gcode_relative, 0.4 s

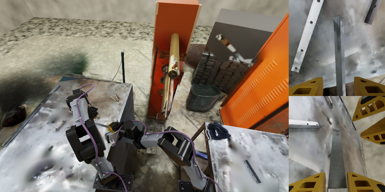R 266 303 101, 29 93 -23, 46 7 88, 19. L 292 411 132, 13 2 -99, 95 -27 11, 27. Camera -94 67 852, 65 4 -76, 9 -100 2

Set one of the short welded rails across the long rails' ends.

T1 G91 G1 X0.1 Y0.0 Z-0.3 A-6.9 B-18.7 C5.8 S0.0
T2 G91 G1 X-0.2 Y-0.1 Z0.3 A0.0 B0.0 C0.0 S26.6
